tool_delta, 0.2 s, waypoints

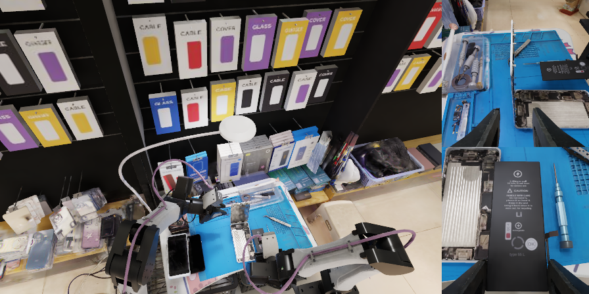R 161 939 329, -8 78 62, 99 -1 15, 46. L 7 864 470, 89 43 11, 14 -4 -99, 25. Camera 1000, 0 74 68, 100 0 0

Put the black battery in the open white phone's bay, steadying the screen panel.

R511498499499507501489 L500500500500500500499
